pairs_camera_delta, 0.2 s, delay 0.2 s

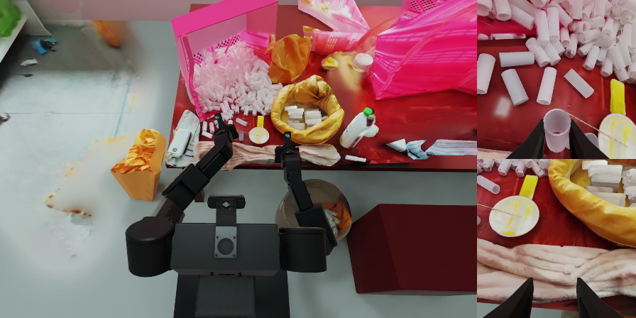R 201 -46 1249, -5 -35 94, 100 -5 3, 38. L -46 -147 1338, 10 -41 91, 92 -31 -24, 21. Camera 1198, 0 -48 -88

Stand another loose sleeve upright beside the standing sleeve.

R: position x=+0 y=+0 z=+0 grip=+1 | L: position x=+6 y=+12 z=+11 rotation rx=+13.4 ry=-8.0 rz=+18.2 grip=-3
